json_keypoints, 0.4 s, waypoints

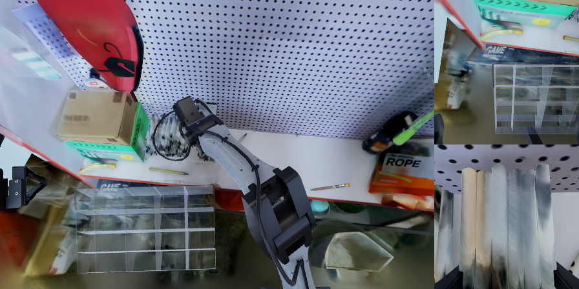R 495 -17 79, 53 -10 -84, -16 -99 2, 54. L 266 358 297, 45 -1 -89, 0 -100 1, 98. Camera 108 -30 706, 48 -2 -88, -5 -100 0
{"right": {"points": [430.7, -5.1, 179.4, 500.4, 19.6, 78.0, 488.9, -53.4, 79.2]}, "left": {"points": [212.5, 359.5, 404.6, 266.3, 299.1, 298.1, 265.8, 417.3, 296.4]}}

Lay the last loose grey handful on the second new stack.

{"right": {"points": [430.5, -5.9, 172.5, 498.0, -1.3, 72.0, 492.9, -33.5, 72.4]}, "left": {"points": [212.3, 359.4, 404.6, 266.2, 299.0, 298.1, 265.8, 417.2, 296.5]}}
